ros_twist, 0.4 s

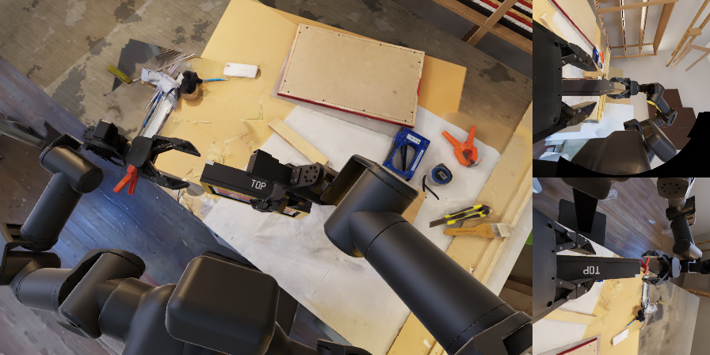R 320 35 283, -3 55 -84, 100 9 2, 56. L 304 199 294, 7 -100 -2, -100 -7 -3, 75. Camera 158 -38 957, 27 9 -96, 36 -93 1

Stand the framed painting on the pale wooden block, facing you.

right_twist: {linear: {x: 0.000, y: 0.000, z: 0.000}, angular: {x: 0.00, y: 0.00, z: 0.00}}
right_gripper: {position: 0.015}
left_twist: {linear: {x: -0.001, y: 0.021, z: 0.001}, angular: {x: 0.00, y: 0.00, z: 0.00}}
left_gripper: {position: 0.076}
